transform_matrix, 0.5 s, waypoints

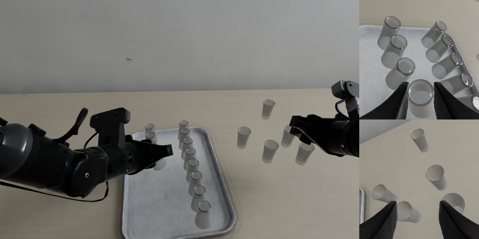R 386 -282 116, 78 17 -60, -10 -92 -39, 44. L 373 49 78, 71 -38 -59, -17 -91 38, 25. Camera 6 -21 462, 78 1 -63, 0 -100 -2
right matrix: 0.621 -0.099 0.778 0.386 -0.364 -0.915 0.174 -0.282 0.695 -0.391 -0.604 0.116; gripper: 0.044
left matrix: 0.681 -0.170 0.713 0.373 0.168 -0.910 -0.378 0.049 0.713 0.377 -0.591 0.078; gripper: 0.025

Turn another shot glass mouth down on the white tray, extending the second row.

right matrix: 0.643 -0.072 0.762 0.392 -0.144 -0.989 0.029 -0.308 0.752 -0.128 -0.647 0.099; gripper: 0.045
left matrix: 0.628 -0.273 0.728 0.375 -0.093 -0.956 -0.279 0.049 0.772 0.108 -0.626 0.066; gripper: 0.021
